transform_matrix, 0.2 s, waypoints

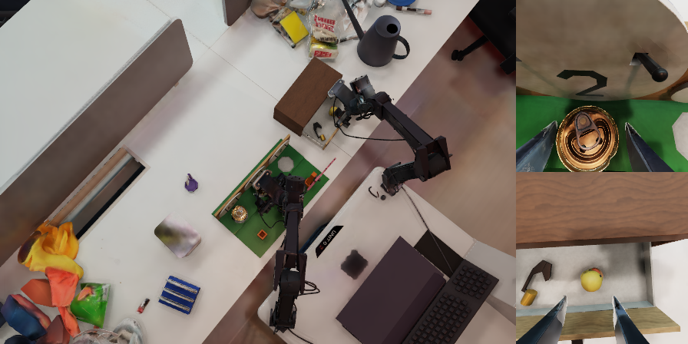R 307 -387 85, 43 1 -90, 2 -100 0, 48. L 336 6 31, 71 1 -70, 2 -100 0, 72. Camera 152 249 1498, 16 -18 -97, -76 -65 0
right matrix: 0.905 0.019 0.426 0.307 0.018 -1.000 0.007 -0.387 0.426 0.001 -0.905 0.085; gripper: 0.048
left matrix: 0.704 0.017 0.710 0.336 0.012 -1.000 0.012 0.006 0.710 0.000 -0.704 0.031; gripper: 0.072

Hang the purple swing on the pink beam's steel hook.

right matrix: 0.905 0.019 0.425 0.307 0.017 -1.000 0.008 -0.387 0.425 0.000 -0.905 0.085; gripper: 0.049
left matrix: 0.707 0.011 0.707 0.319 0.008 -1.000 0.008 0.007 0.707 0.000 -0.707 0.048
